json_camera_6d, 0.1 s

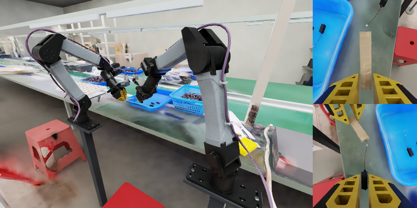R -86 -26 742, -45 56 70, 70 -27 66, 8. L -197 -34 814, 57 80 16, -29 38 -88, 15. Camera 397, 0 -91 -40
{"right": {"position": [-0.086, -0.026, 0.742], "rotation": [-0.562, -0.783, 0.268, 0.696, -0.272, 0.664], "gripper": 0.008}, "left": {"position": [-0.197, -0.034, 0.814], "rotation": [0.766, -0.456, -0.453, -0.292, 0.380, -0.878], "gripper": 0.015}}

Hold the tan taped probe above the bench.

{"right": {"position": [-0.051, -0.066, 0.725], "rotation": [-0.526, -0.801, 0.286, 0.737, -0.261, 0.623], "gripper": 0.003}, "left": {"position": [-0.197, -0.034, 0.814], "rotation": [0.766, -0.457, -0.453, -0.292, 0.380, -0.878], "gripper": 0.000}}
